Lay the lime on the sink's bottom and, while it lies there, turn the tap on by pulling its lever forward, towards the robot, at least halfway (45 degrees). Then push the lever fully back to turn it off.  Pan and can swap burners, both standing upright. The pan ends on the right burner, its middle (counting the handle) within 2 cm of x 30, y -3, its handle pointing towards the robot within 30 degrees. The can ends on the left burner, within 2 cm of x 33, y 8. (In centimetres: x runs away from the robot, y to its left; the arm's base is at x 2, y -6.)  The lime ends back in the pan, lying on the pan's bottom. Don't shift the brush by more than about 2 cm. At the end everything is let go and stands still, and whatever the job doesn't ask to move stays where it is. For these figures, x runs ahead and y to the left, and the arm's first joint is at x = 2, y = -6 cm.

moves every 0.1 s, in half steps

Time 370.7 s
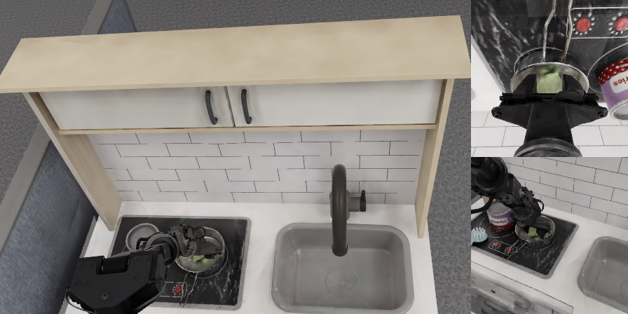C549 R450726385506590544401500513038

R500500500500500500506
hold
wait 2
R500488506
R501478515
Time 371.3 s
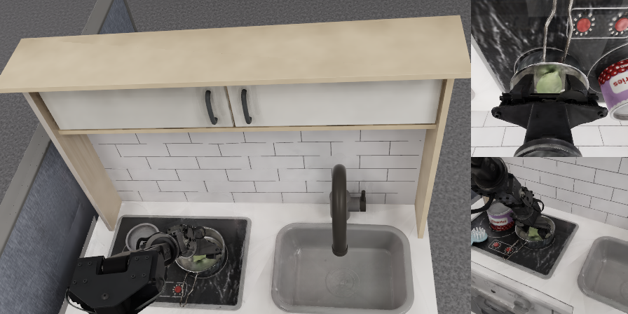C549 R450726385506590543401501512041

R501448515
R502422513
R499404489506500500511
R495404466506500500511
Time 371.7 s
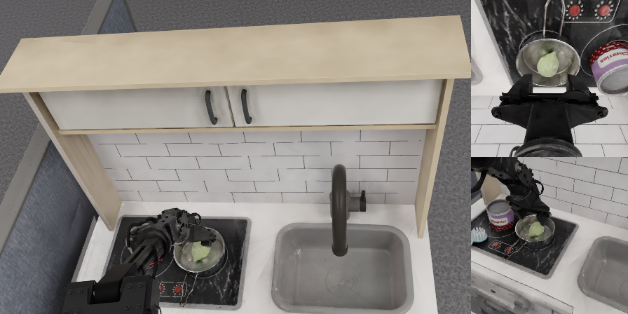C549 R449713384506590543401501512048

R493420458504500501506
R495442454
R496464467
R496476480
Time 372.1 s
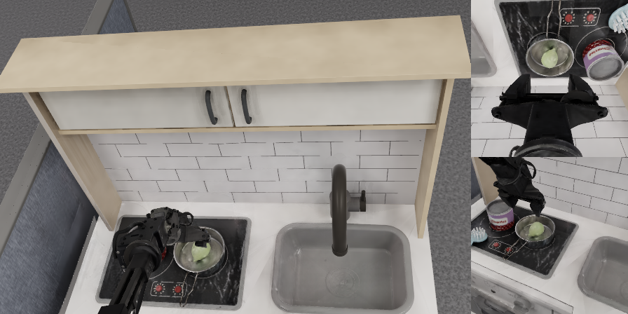C549 R449702378506590544401500513051

R497488490
R498494495
R499496497
R499496497
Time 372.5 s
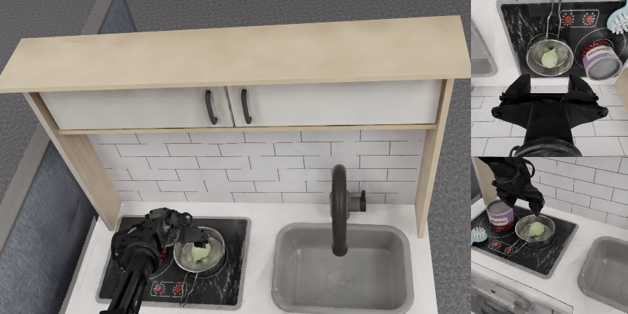C549 R449702377506590544401500513051

R499496497
hold
hold
hold
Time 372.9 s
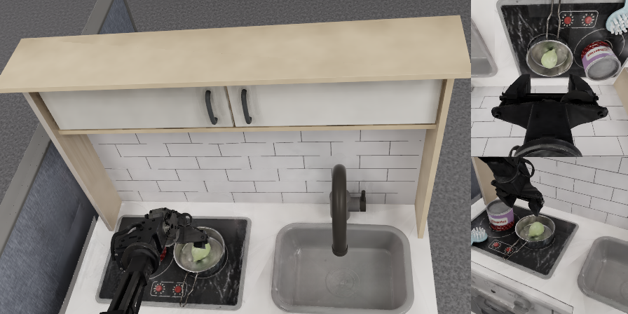C549 R449701377506590544401500513051

hold
hold
hold
hold
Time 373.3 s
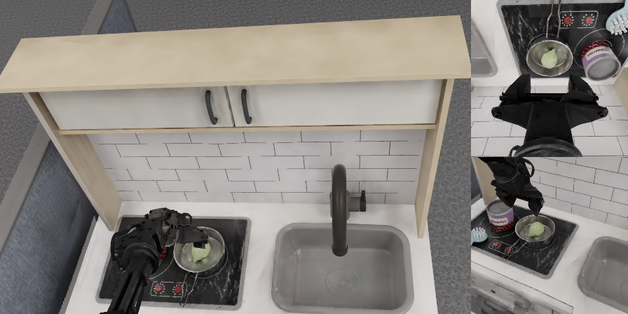C549 R449701377506590544401500513051

hold
hold
hold
hold
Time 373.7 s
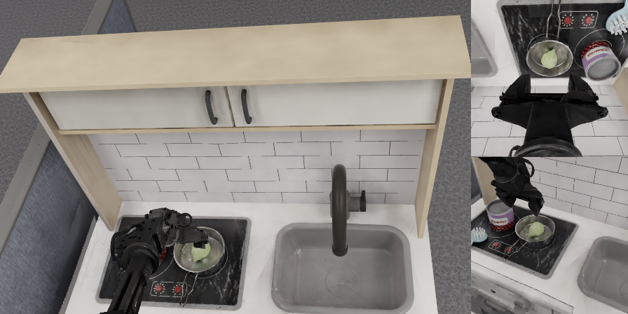C549 R449701376506590544401500513051

hold
hold
hold
hold
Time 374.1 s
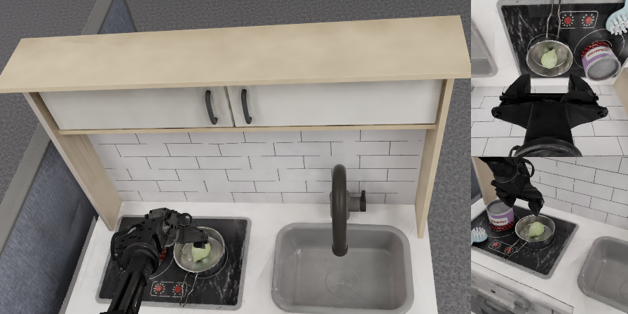C549 R449701376506590544401500513051

done
